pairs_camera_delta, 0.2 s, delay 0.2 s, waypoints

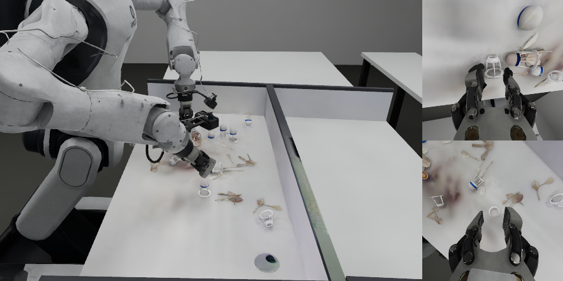R -19 75 1027, 46 48 75, 69 35 -64, 43. L -95 -47 1408, 3 95 30, 19 29 -94, 40. Camera 653, 0 -88 -48

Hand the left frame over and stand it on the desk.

R: position x=+0 y=+0 z=-1 rotation rx=+0.0 ry=+0.1 rz=-0.2 grip=+1 | L: position x=+0 y=-33 z=-18 rotation rx=-0.5 ry=-0.5 rz=-0.1 grip=-40
